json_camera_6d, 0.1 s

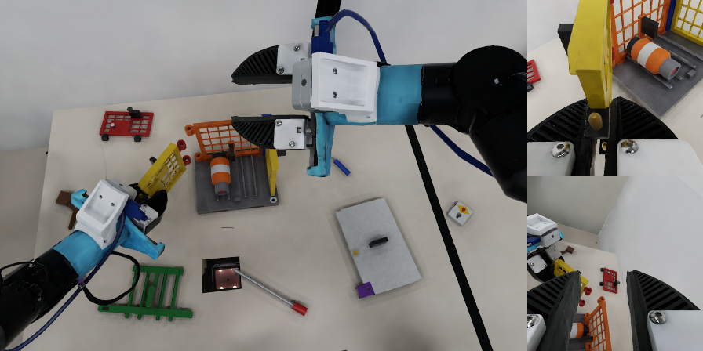R -23 -89 429, -92 -5 39, 3 -100 -5, 39. L -191 33 643, 41 -46 79, 83 54 -12, 8. Camera 686, 0 -42 -91
{"right": {"position": [-0.023, -0.089, 0.429], "rotation": [-0.394, 0.037, -0.919, 0.030, -0.998, -0.053], "gripper": 0.039}, "left": {"position": [-0.191, 0.033, 0.643], "rotation": [0.371, -0.709, -0.599, 0.834, 0.538, -0.120], "gripper": 0.008}}

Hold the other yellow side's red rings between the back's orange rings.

{"right": {"position": [-0.023, -0.089, 0.429], "rotation": [-0.394, 0.037, -0.919, 0.030, -0.998, -0.053], "gripper": 0.042}, "left": {"position": [-0.195, 0.038, 0.659], "rotation": [0.302, -0.774, -0.557, 0.868, 0.465, -0.176], "gripper": 0.000}}
